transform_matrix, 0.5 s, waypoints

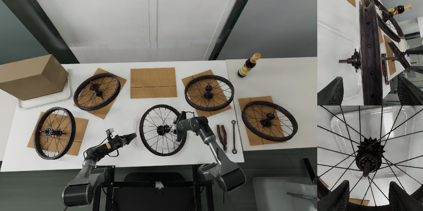R 233 -119 196, 12 42 -90, -97 26 -1, 44. L 200 119 167, 47 -82 -32, -12 -42 90, 61. Camera 0 -10 1193, 34 -2 -94, -3 -100 1
right matrix: -0.230 -0.965 0.123 0.233 -0.869 0.261 0.420 -0.119 -0.437 -0.010 -0.899 0.196; gripper: 0.044
left matrix: 0.872 -0.121 0.474 0.200 0.387 -0.425 -0.819 0.119 0.300 0.897 -0.324 0.167; gripper: 0.061

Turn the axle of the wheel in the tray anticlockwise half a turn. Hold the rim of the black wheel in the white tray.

right matrix: -0.297 -0.953 0.055 0.244 -0.850 0.290 0.439 -0.096 -0.435 0.083 -0.897 0.143
left matrix: 0.875 -0.087 0.476 0.216 0.397 -0.431 -0.810 0.082 0.275 0.898 -0.343 0.155; gripper: 0.062
